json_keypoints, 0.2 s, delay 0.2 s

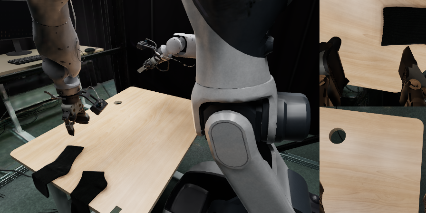R 459 -249 187, 80 10 -60, 13 -99 2, 121. L 438 248 86, -1 1 -100, -36 93 2, 61. Camera -130 619 503, 42 -77 -47, -88 -48 1
{"right": {"points": [363.8, -260.5, 258.5, 449.9, -179.2, 185.6, 468.5, -318.5, 187.7]}, "left": {"points": [439.5, 246.0, 205.8, 423.5, 285.5, 86.5, 453.0, 209.6, 85.2]}}

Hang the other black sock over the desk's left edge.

{"left": {"points": [440.9, 193.2, 254.9, 424.1, 236.5, 135.1, 456.7, 150.6, 134.7]}}
